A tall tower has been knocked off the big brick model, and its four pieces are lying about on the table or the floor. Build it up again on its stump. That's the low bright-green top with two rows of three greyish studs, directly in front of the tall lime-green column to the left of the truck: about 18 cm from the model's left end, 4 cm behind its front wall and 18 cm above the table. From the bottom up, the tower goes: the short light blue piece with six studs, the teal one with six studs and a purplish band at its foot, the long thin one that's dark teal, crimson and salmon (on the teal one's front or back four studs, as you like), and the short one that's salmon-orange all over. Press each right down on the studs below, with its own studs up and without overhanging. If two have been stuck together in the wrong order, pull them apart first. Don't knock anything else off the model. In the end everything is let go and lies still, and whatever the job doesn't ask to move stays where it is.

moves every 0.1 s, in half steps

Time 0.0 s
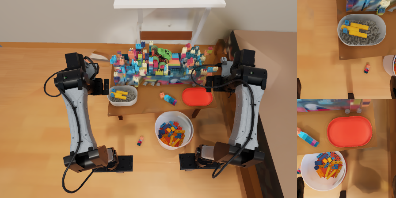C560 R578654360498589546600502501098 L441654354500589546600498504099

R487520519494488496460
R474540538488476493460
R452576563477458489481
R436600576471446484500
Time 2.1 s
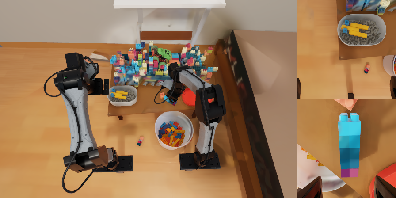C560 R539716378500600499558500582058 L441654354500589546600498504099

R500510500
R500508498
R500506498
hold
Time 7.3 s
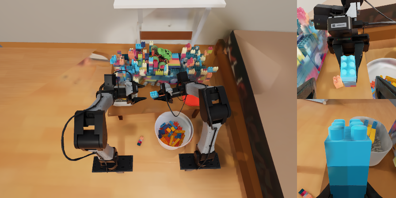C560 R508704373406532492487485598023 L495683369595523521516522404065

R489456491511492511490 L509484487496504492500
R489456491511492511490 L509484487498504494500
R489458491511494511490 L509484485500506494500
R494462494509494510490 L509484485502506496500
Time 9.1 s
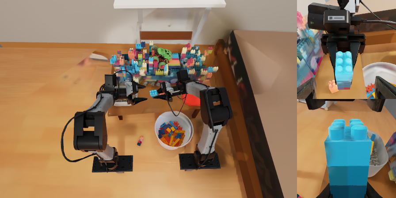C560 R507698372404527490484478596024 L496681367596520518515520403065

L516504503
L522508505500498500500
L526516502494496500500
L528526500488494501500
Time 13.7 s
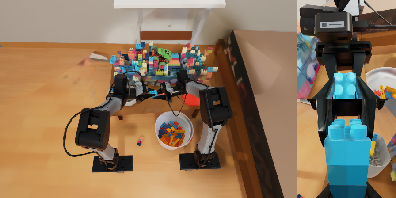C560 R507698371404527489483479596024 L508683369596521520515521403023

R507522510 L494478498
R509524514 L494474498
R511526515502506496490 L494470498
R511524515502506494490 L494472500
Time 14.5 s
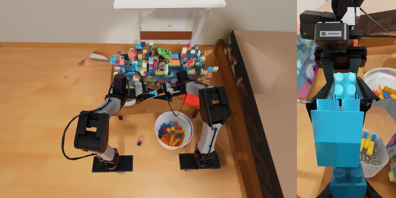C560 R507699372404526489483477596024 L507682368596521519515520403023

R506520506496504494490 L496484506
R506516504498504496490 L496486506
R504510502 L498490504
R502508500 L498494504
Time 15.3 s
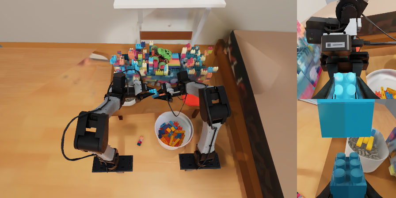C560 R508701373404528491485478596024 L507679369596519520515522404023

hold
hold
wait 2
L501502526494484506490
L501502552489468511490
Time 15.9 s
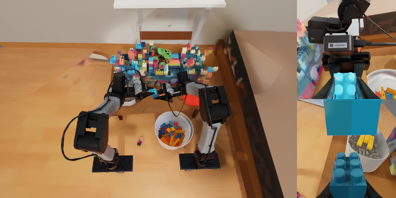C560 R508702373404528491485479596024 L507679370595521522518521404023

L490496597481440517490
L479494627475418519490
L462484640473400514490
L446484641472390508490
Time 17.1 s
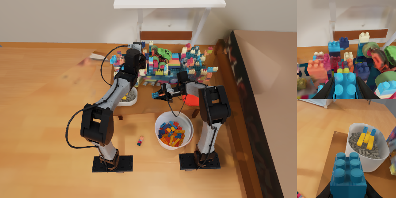C560 R508702373404528491485479596024 L485661416507533594600496494023

L490556529490468503490
L501548516492482504490
L501530510494488504490
L500520508496492504490
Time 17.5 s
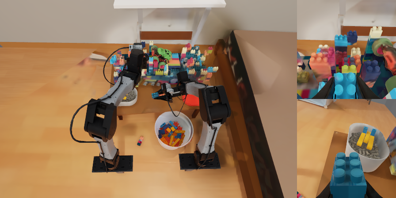C560 R508702373404528491485479596024 L484666418500536593600496502023

L502518506498494504490
L502522506498494504490
L502522506496494504490
L504522506496494504490
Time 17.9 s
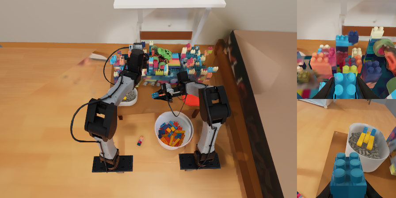C560 R508702373404528491485479596024 L484666419498537593600496503023

L504518504
L500510502
hold
hold
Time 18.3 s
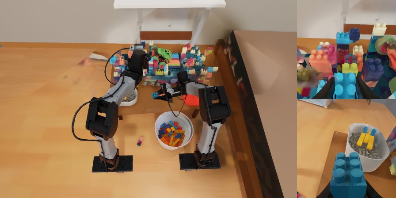C560 R508702373404528491485479596024 L484668419496538593600498505023

hold
hold
hold
L504510508
L509520514498502500490
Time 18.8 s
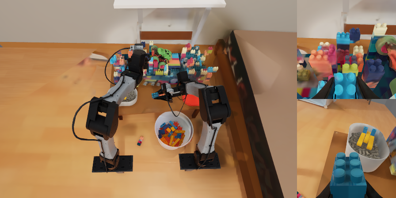C560 R508702373404528491485479596024 L484669420496538592600498505023

L509526518496502502490
L511522517
L509512512498502500490
L506510506
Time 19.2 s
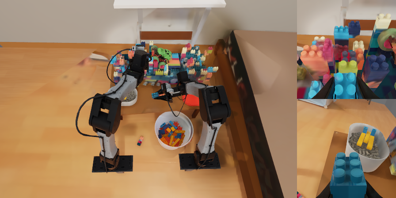C560 R508702373404528491485479596024 L485673422496540591600499505023

L504504502
L504506500
L504506500
L504506500
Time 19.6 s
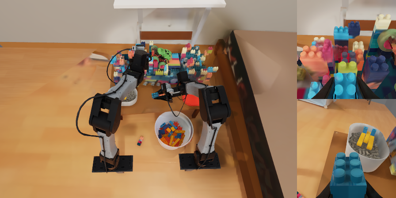C560 R508702373404528491485479596024 L485673422496540591600499505023

L504506500
L504506500
L504506500
L502508498
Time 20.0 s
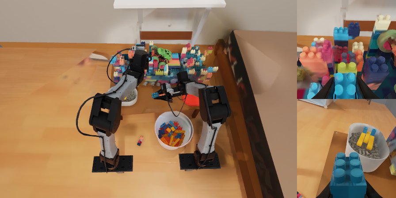C560 R508702373404528491485479596024 L485673422496540592600499505023

L502506498
L502508498
L502508498
L500508498
L500508498
L500508498
L500508498
L500512498496500502490
L502514498
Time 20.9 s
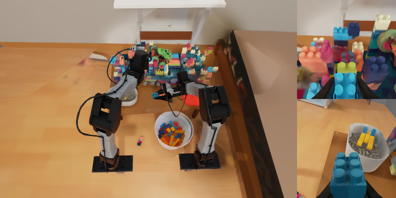C560 R508702373404528491485479596024 L486674423496540592600499505024

L502512498
L500508498
L498504498
L498504498
hold
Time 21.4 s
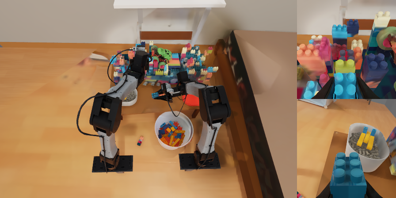C560 R508702373404528491485479596024 L486675422496541591600499505024

hold
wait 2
L500504500498502504490
L500510500496504506490
L500512500496504506490
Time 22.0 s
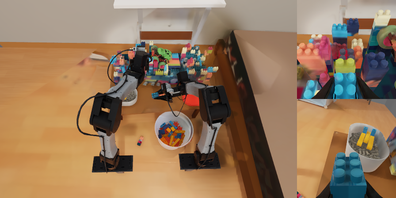C560 R508702373404528491485479596024 L486675422496541591600500505024

L500514500496502506490
L498514500496502506490
L498512502
L500512504496500502490
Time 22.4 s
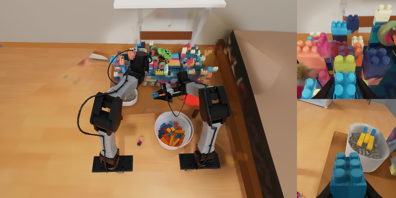C560 R508702373404528491485479596024 L486676422496542591600501504024

L500512504494500500490
L500514506490498501490
L500518506486496499490
L500516508490496499490
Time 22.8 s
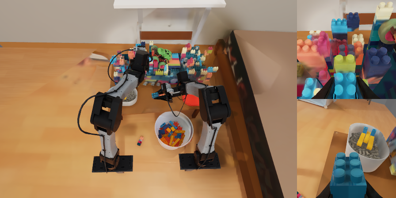C560 R508702373404528491485479596024 L486677422495545589600502504024

L500516506492498498490
L500516506494498498490
L502516506
L500516506
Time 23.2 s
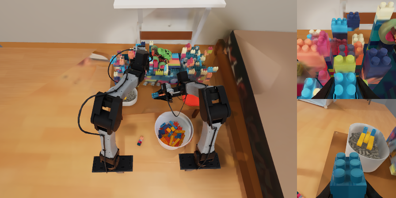C560 R508702373404528491485479596024 L486677423495546589600501505024

L500516506
L500516502
L500512500
hold
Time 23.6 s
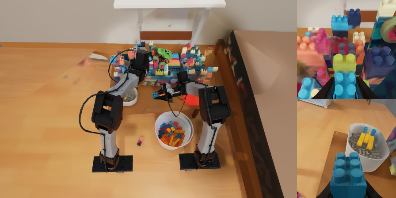C560 R508702373404528491485479596024 L486678423494547588600501506024

hold
L500498500500500500514
L500492500500500500509
L500488500500500500507
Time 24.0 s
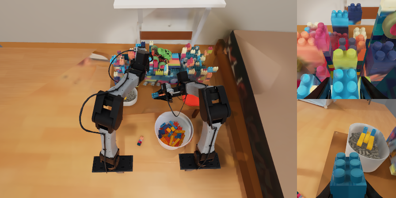C560 R508702373404528491485479596024 L486680423494549587600502506033

L502474504
R483510511503506482490 L503454484506500500500
R465522524506512466490 L504436464506500498500
R447520555511536443490 L476430423504500500500
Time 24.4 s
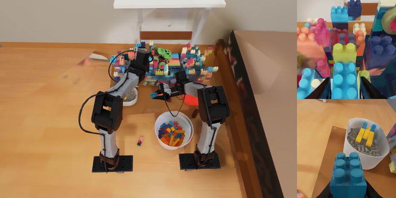C560 R504705374407536494485477596024 L486680419494553585600503505033

R437508586518556431490 L448424395504500502500
R442462612526584438490 L402414397496500504500
R452420633535602452490 L373406417488500507500
R468374632537616478490 L361406424484500505500
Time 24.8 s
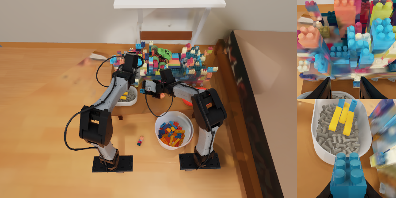C560 R491704385424559526505466594024 L470677401490567574599508507033

R477344628540622498490 L375404423484504503500
R488320607539622520490 L401386416490508499500
R495298590542618538490 L411376407496510494500
R500284566543610554490 L426380394498510492500
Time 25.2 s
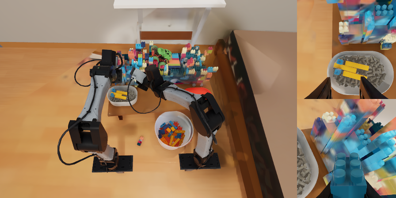C560 R481684398444546569550451572024 L450672383489583554599508507033

R505274550544604564490 L437388387497510490500
R502274530544596574490 L460398390501510490500
R497278516545590582490 L472404395505510490500
R471326510541582584490 L487416417510510491500
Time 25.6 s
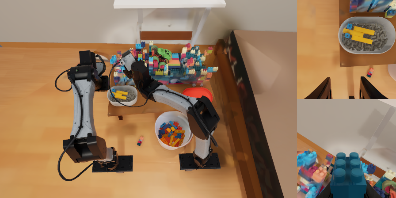C560 R473649402466506594588465533024 L442663362496591541600501507033

R446378509535576580490 L492424434514510493500
R497474544520562563490 L500438460516508497500
R558540575509550550490 L501446474518508499500
R622566593500536534490 L501450488520506503500
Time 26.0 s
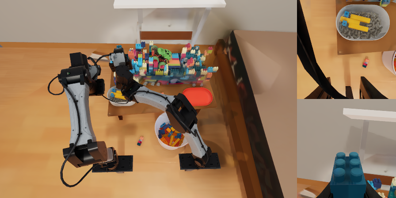C560 R466646407490486599599493509024 L441660355502592538600496506033

R650568596495524522490 L498454494520504505500
R640572572491512515490 L498454498520504505500
R617556547493502514490 L498456496520502505500
R565522520499496516490 L498456498520502507500
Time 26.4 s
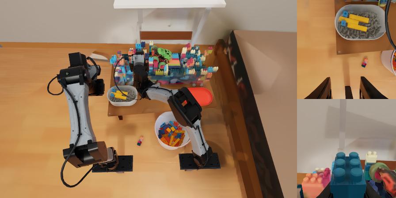C560 R488667421499495600600494501024 L441659354502592539600495505033

R524500507501494514490 L498458496520502507500
R500482496505494512490 L496464498518502505500
R492482492505496510490 L496476502512502503500
R498482494502500508490 L498492504
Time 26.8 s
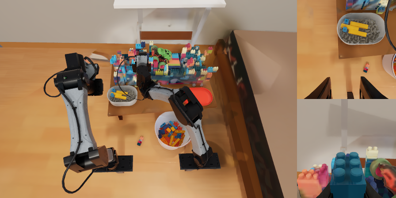C560 R489669422495495600600497504024 L441654354501589546600497504033

R502484496502502506490 L500500504
R504482496502504506490
R504482496502504506490
R504482496502504506490
R504484496502504506490
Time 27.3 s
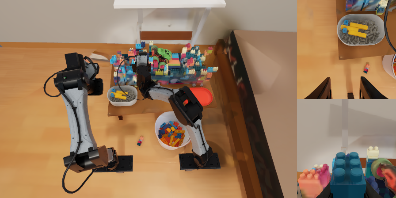C560 R489669422495495600600498505024 L441654354501589547600497503033

R504484496502504504490
R504484496
R506484498
R506484500
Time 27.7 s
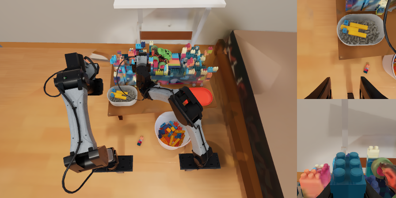C560 R488669422496495600600499504024 L441654354501589547600497503033

R506484500
R504484500
R502484500
R502486500
R502484500
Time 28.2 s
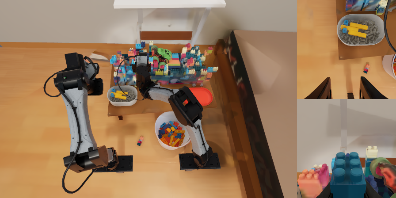C560 R489668422496495600600499503024 L441654354501589547600497503033

R500486498
R500488500
R500492500
hold
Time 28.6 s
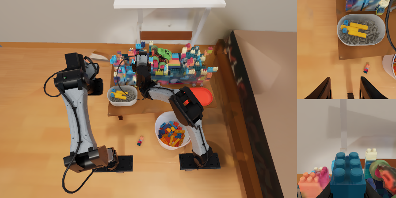C560 R489667422496494600600499503024 L441654354501589547600497503033

hold
hold
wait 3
R490510505
R482518507498498500490
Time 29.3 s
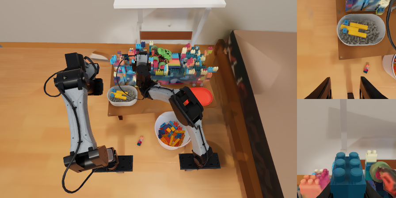C560 R489665422497493600600500504024 L441654354501589546600497503033

R482526507
R484542507494498496490
R486550507492498494490
R488550507494500492490
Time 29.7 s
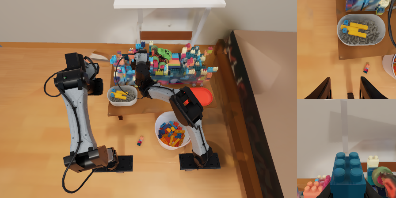C560 R488663422496491600600502504024 L441654354501589546600497503033

R488552507494500492490
R488552507494500492490
R488552507492500494490
R490546505494500494490
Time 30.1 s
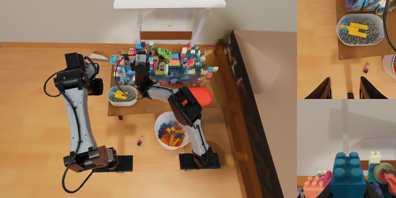C560 R487667423496493600600500504024 L441654354501589546600497503033

R496530502
R498514502
R500504500
hold
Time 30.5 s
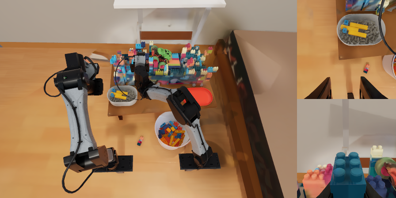C560 R486669423496495600600499504024 L441654354501589546600497503033

hold
R500504500500500496490
R500508500500500492490
R500512500498500492490
R500514500498500494490
R500516500498500494490
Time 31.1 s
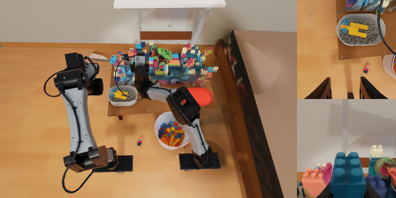C560 R486670423496495600600497504024 L441654354501589546600497503033

R500518500498500494490
R500518500
R500516500
R500514502496498498490
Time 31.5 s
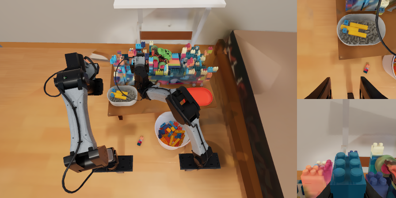C560 R486671423496495600600496504024 L441654354501589546600497503033

R498516502494498500490
R498518502490498503490
R500520502486498507490
R502514502490498507490
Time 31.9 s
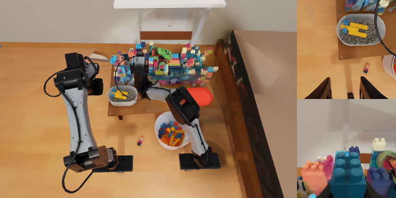C560 R486673423496499600600498504024 L441654354501589546600497503033

R502508502494498506490
R502506502
R502506500
R502506500
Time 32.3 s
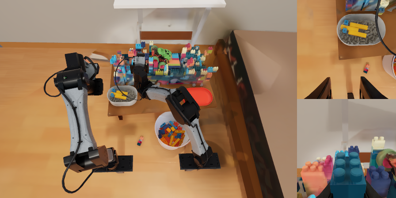C560 R486673423497499600600500503024 L441654354501589546600497503033

R502506500
R502506500
R500506500
R498506498
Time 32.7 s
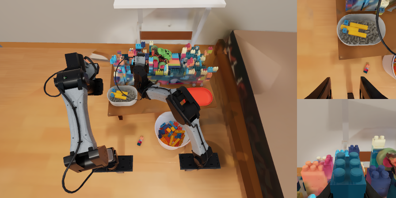C560 R486673423497500600600500503024 L441654354501589546600497503033

R498506498
R498506498
R498506498
R498506498
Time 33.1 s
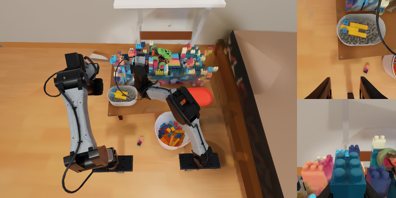C560 R486673423496500600600500504024 L441654354501589546600497503033

R500504500500500500520 L515524509496504500526
R502502500500500500520 L529548518492508498526
R502500500500502500516 L551588519486514499512
R506490502502504502500 L565612520482516499500
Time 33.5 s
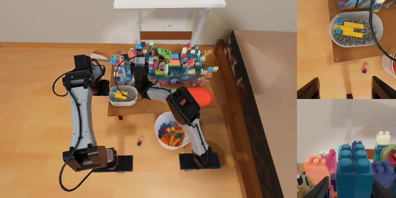C560 R485676423493503600600499507042 L447664358505590543600496497058

R508482473504506502500 L572628506478516499500
R509476443504508504500 L572628496480516501500
R520422431506488494500 L571628480478516505500
R526370430507466486500 L568628470480516505500
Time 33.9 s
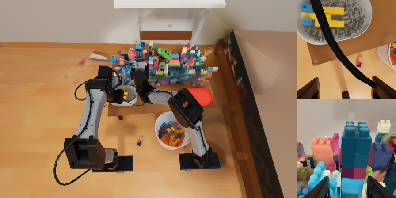C560 R485678414487509599599494513042 L460687358511594532599494484058

R540320436511450485500 L564626456480514507500
R551296439517442487500 L559626445480514509500
R571318438518458495500 L550622433481514511500
R578348435516472501500 L544620425483514511500
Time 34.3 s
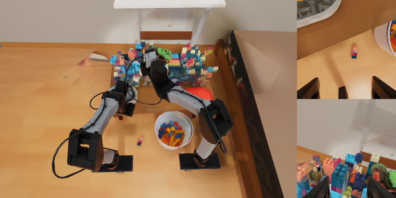C560 R496651404463509593592489537042 L471709349512597522596494473058

R593376441515496509500 L533618414483514513500
R611384450515516517500 L525614406483514515500
R632392456513534525500 L512614401485514515500
R646400460514546533500 L502612402487514517500
